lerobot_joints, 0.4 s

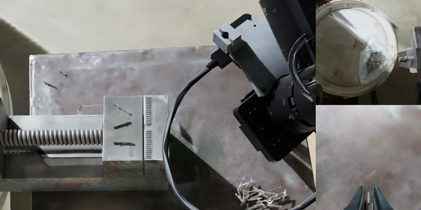R joints 27 106 59 -19 -6 -13, 349 -112 14, 31 27 -91, 66 -75 0, 10. L joints 12 76 97 -83 7 11, 273 348 310, 49 -2 -87, -2 -100 1, 98. Camera -2 -1 707, 47 -1 -88, 0 -100 1
{"right_j1.pos": 27.2, "right_j2.pos": 106.1, "right_j3.pos": 59.2, "right_j4.pos": -19.4, "right_j5.pos": -6.1, "right_j6.pos": -13.3, "right_grip.pos": 10, "left_j1.pos": 11.9, "left_j2.pos": 75.9, "left_j3.pos": 97.2, "left_j4.pos": -83.1, "left_j5.pos": 7.0, "left_j6.pos": 11.4, "left_grip.pos": 100}

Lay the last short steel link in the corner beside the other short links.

{"right_j1.pos": 27.6, "right_j2.pos": 104.8, "right_j3.pos": 59.7, "right_j4.pos": -19.7, "right_j5.pos": -5.4, "right_j6.pos": -13.5, "right_grip.pos": 0, "left_j1.pos": 11.9, "left_j2.pos": 75.9, "left_j3.pos": 97.2, "left_j4.pos": -83.1, "left_j5.pos": 7.0, "left_j6.pos": 11.4, "left_grip.pos": 100}
